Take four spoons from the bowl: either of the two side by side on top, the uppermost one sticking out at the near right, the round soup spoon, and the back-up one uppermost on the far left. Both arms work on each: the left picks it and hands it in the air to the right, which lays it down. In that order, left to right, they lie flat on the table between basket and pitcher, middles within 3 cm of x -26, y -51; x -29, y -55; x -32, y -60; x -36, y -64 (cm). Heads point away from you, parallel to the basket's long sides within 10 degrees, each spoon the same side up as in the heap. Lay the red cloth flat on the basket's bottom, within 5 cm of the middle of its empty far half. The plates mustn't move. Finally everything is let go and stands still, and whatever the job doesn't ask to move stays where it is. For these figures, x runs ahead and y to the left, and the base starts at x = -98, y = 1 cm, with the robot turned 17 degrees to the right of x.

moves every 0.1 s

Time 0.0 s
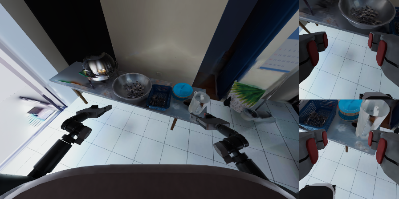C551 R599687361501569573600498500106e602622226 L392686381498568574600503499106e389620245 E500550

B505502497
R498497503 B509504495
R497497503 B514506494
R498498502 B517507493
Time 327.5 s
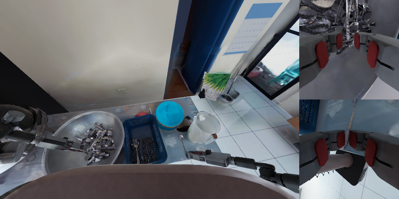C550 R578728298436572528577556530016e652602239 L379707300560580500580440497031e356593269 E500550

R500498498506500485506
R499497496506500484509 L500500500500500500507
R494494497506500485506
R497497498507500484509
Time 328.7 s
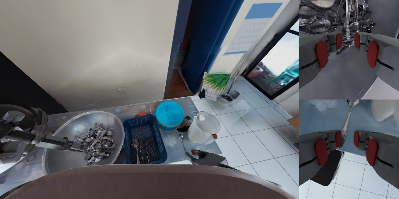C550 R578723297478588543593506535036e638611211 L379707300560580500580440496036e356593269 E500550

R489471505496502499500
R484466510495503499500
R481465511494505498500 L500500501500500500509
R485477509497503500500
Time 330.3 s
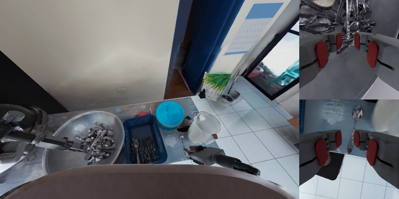C550 R571709301482591537595507529036e634617221 L379707300560580500580440496034e356593269 E500550

hold
hold
R500499500500500500506 L500500500500500500507
hold
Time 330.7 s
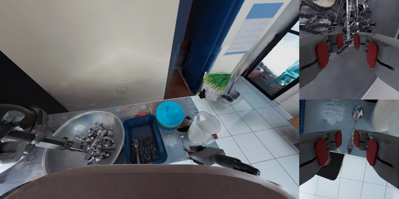C550 R571709301482591537595507530036e634617221 L379707300560580500580440496033e356593269 E500550

hold
R500500500500500500505 L500499500500500500509
hold
hold
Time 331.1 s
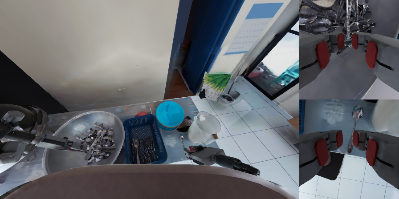C550 R571709301482591537595507530032e634617221 L379707300560580500580440496031e356593269 E500550

L500500500500500500509
hold
hold
L500499500500500500506
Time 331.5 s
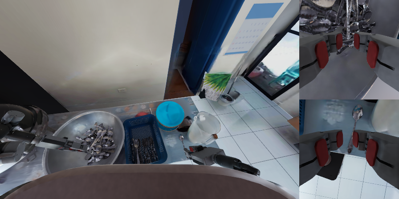C550 R571709301482591537595507530030e634617221 L379707300560580500580440496035e356593269 E500550

R500499500500500500506
hold
L500500500500500500505
R500500500500500500507
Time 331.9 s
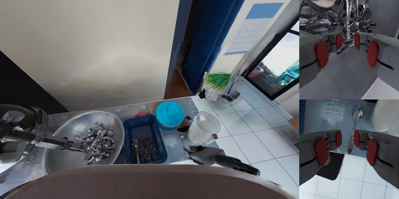C550 R571709301482591537595507530036e634617221 L378707300560580500580440496037e356593269 E500550

hold
hold
R500499500500500500505 L500499500500500500508
hold
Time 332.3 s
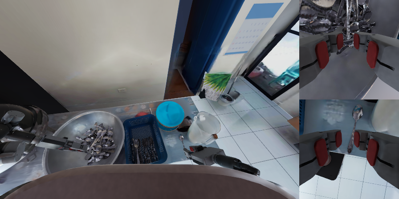C550 R571709301482591537595507530034e634617221 L378707300560580500580440496031e356593269 E500550

hold
L500500500500500500508
R500500500500500500505
hold
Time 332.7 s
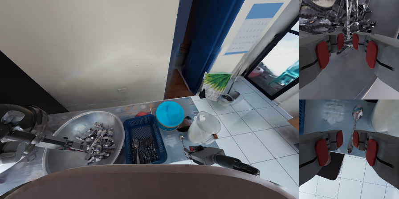C550 R571709301482591537595507530031e634617221 L379707300560580500580440496032e356593269 E500550

L500499500500500500510
R500499500500500500506
hold
L500499500500500500509
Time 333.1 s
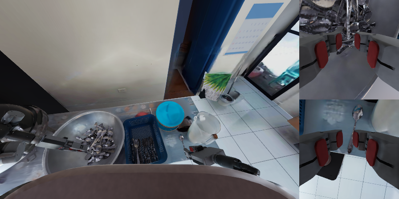C550 R571709301482591537595507530031e634617221 L378707300560580500580440496038e356593269 E500550

R500500500500500500506
hold
L500500500500500500509
R500499500500500500507
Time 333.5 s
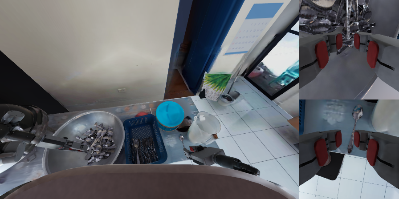C550 R571709301482591537595507530036e634617221 L379707300560580500580440496031e356593268 E500550

hold
L500499500500500500508
R501500500500500500506
R501499500
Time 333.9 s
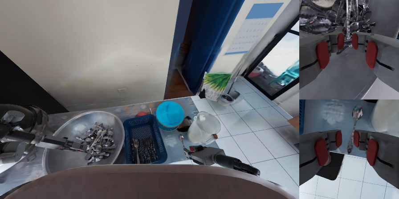C550 R571709301482591537595507530035e634617221 L379707300560580500580440496026e356593268 E500550

L500500501500500500509
R500499500500500500505
hold
L500499500500500500507
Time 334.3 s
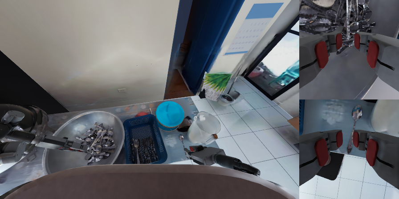C550 R572709301482591537595507530032e634617221 L379707300560580500580440496037e356593268 E500550

hold
R500500500500500500507
L500500500500500500506
hold
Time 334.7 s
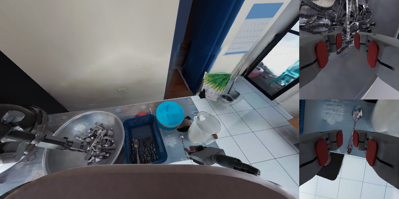C550 R571709301482591537595507530032e634617221 L379707300560580500580440496033e356593268 E500550

hold
L500499500500500500505
hold
hold
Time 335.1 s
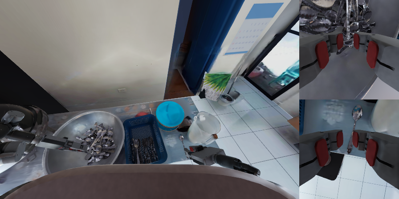C550 R571709301482591537595507530033e634617221 L379707300560580500580440496030e356593268 E500550

R500499500500500500505
L500499500500500500508
hold
hold
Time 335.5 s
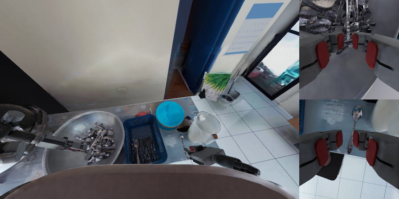C550 R571709301482591537595507530032e634617221 L379707300560580500580440496027e356594268 E500550

R500500500500500500505 L500500500500500500508
hold
hold
R500499500500500500505 L500499500500500500506
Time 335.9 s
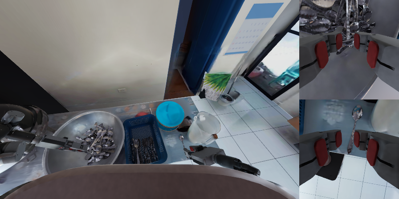C550 R571709301482591537595507530035e634617221 L379707300560580500580440496037e356594268 E500550

hold
hold
R500500500500500500507
L500500500500500500506
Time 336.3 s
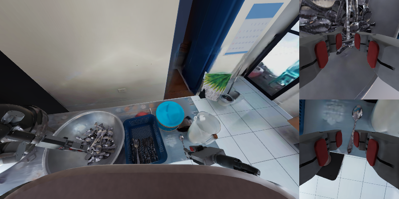C550 R571709301482591537595507530032e634617221 L379707300560580500580440496035e356594268 E500550

hold
R500499500500500500506
L500499500500500500508
hold
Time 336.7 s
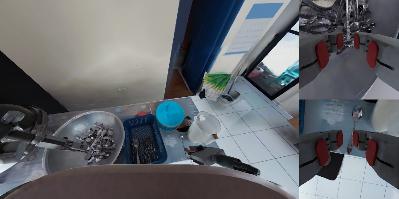C550 R571709301482591537595507530032e634617221 L379707300560580500580440496030e356594268 E500550

hold
L500500500500500500510
hold
hold
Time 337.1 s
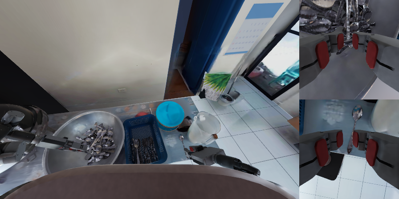C550 R571709301482591537595507530033e634617221 L379707300560580500580440496033e356594268 E500550

R500499500500500500506 L500499500500500500510
hold
hold
L500500500500500500508e499496503
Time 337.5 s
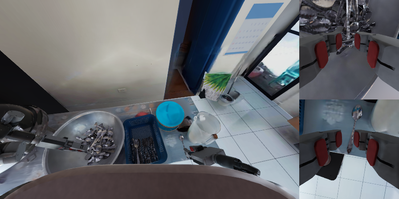C550 R572709301482591537595507530036e634617221 L379707300560580500580440496037e356594268 E500550

Le499495503
L501498502
L500499500500500500507
hold
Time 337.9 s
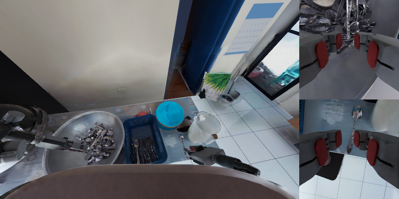C550 R572709301482591537595507530036e634617221 L379707300560580500580440497036e356594269 E500550

hold
L500500500500500500508
R500500500500500500506
hold
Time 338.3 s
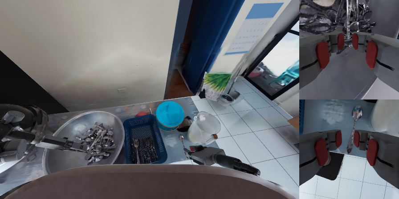C550 R572709301482591537595507530033e634617221 L379707300560580500580440497032e356594269 E500550

L500499500500501500507
hold
hold
L500500500500500500506
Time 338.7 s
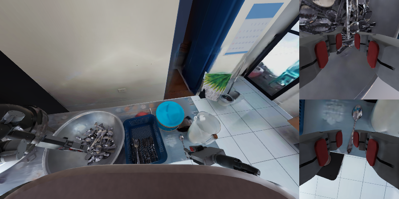C550 R572709301482591537595507530032e634617221 L379707300560580500580440496037e356593269 E500550

hold
R500499500500500500506
L500499500500500500507
hold
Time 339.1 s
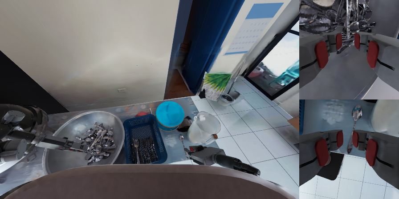C550 R572709301482591537595507530033e634617221 L379707300560580500580440496034e356593269 E500550

hold
hold
L500499500500500500506
hold
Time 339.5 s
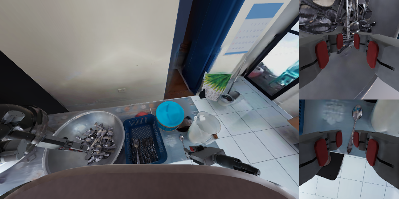C550 R572709301482591537595507530035e634617221 L379707300560580500580440496031e356593269 E500550

hold
L500500500500500500507
hold
R500500500500500500506
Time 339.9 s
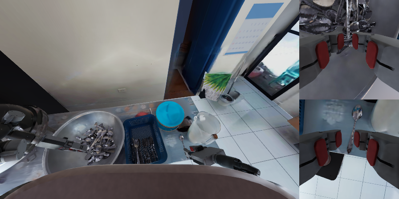C550 R572709301482591537595507530036e634617221 L379707300560580500580440496032e356593269 E500550

L500499500500500500510
hold
R500499500500500500506
L500500500500500500509
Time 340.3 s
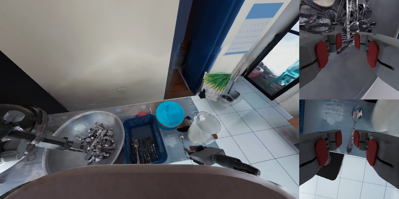C550 R572709301482591537595507530036e634617221 L379707300560580500580440496037e356593269 E500550

hold
R500500500500500500505
R501505498495502498475 L503503500500500500507
R502510496491503496473 L506507501
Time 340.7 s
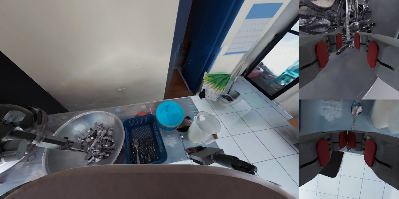C550 R572711299485594532596506528006e631619224 L379708301560580500580440496031e356594269 E500550

R501511497491503496500 L507508501
R500506500494502498506e478510508 L505505501499501499508
R500506500494503498500e474519508 L504504501
R499512498492504497500e475514515 L501509497e504507501
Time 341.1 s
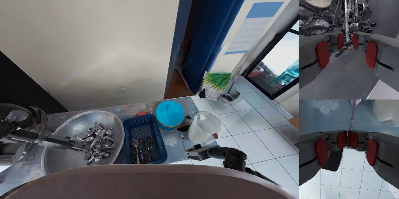C551 R575712296490597523597505523006e625623229 L383708300561579499579439495027e357592268 E500550

R499510499492503497506 L504507499500500500506e507506500
R500509500493502498500 L506506501
R501508500495502498505 L504504500
R501508499495502498500e482503508 L502503500500500500505
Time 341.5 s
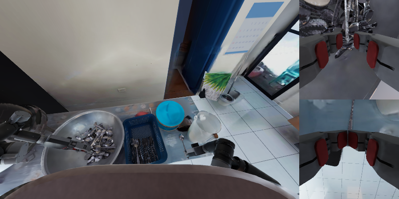C551 R575717295495599512598503519006e618625237 L385710300561580499579439495035e359594269 E500550

R500507499495502498500e482503506 L501503500500500500506
R499506499496502498500 L502503500
R500506500497501499500 L501502500500500500505
R500506500497501499500 L501502500500500500507
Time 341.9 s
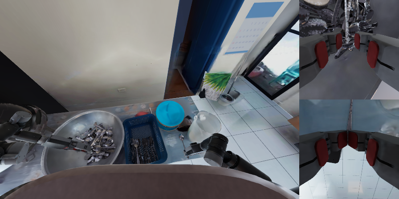C551 R575719294498600506599501517006e613626240 L385711300561580499579440495034e359594269 E500550

R501504500497501499500 L501502500
R500504500 L501502500
R500504500499500499500 L501502500500500500507
R500504499 L501502499
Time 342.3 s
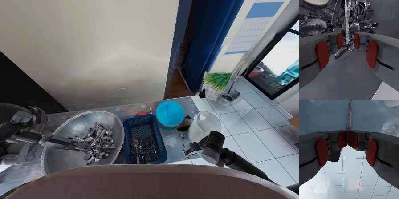C551 R575721294499600503599501516006e611625242 L385711300560580499580440495032e359595269 E500550

R500504500
R500504500499501500500 L501501500500500500509
R500504500
R500503500 L500502500
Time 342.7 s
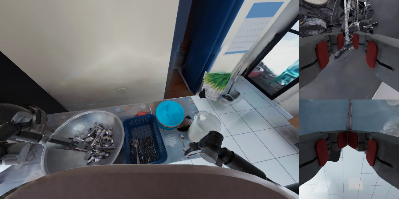C551 R575722294499600502599501516006e611625243 L386712299561580499579439495033e359595269 E500550

R501503499499500499500 L501502500500500500508
R500503500
R500502501
R500503500 L500502500500500500508
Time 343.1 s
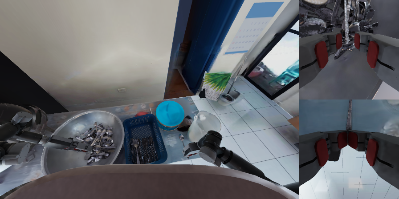C551 R575723294500600501599500516006e610625244 L386712299561580499580440495037e359595269 E500550

R500503500499501500500
R501503500 L501501499
R500503500 L501502500499500500507
R500503499499500499500
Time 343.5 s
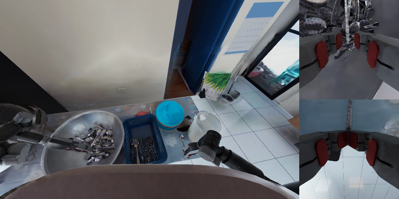C551 R575724294500600500599500515006e610625244 L386712299560580499580440496037e360595269 E500550

R500503500 Le496497499
L500501500500500499506e496498499
L498502497
hold
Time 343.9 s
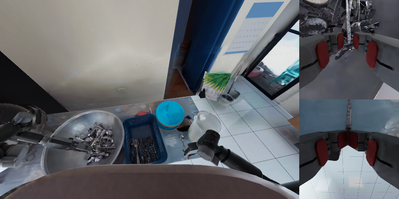C551 R575725293501600499599499515006e609625245 L386713299560580499580440495032e359594268 E500550

L501501500500500500505
L501501500500500500506
hold
hold
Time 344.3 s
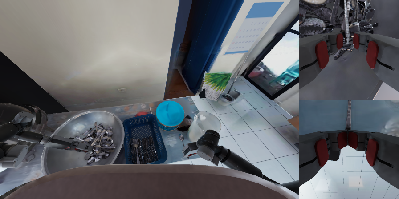C551 R575725293501600499599499515006e609625245 L387712300561580499579439495035e359594269 E500550

L500501500500500500507
hold
hold
L500500500500500500507
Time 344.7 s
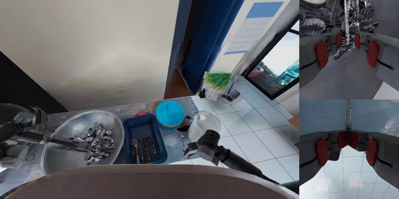C551 R575725293501600499599499515006e609625245 L387712300561580499579439495036e359594269 E500550

hold
hold
L500501500500500500510
hold
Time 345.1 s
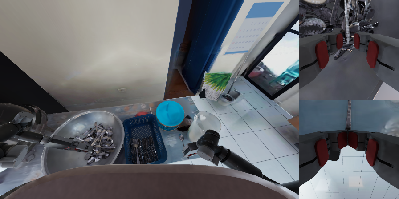C551 R575725293501600499599499515006e609625245 L387712300561580499579439495034e359594269 E500550

hold
L500501500500500500510
hold
hold
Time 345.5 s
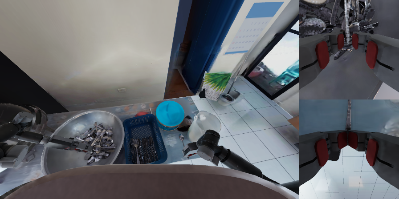C551 R575725293501600499599499515006e609625245 L387712300561580499579439495032e359594269 E500550

L500500500500500500509
L500501500
hold
L500500500500500500508
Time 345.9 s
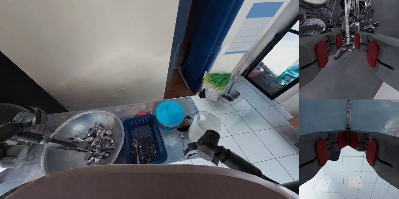C551 R575725293501600499599499515006e609625245 L387712300560580499580440495037e359594269 E500550

hold
hold
L500501500500500500507
hold
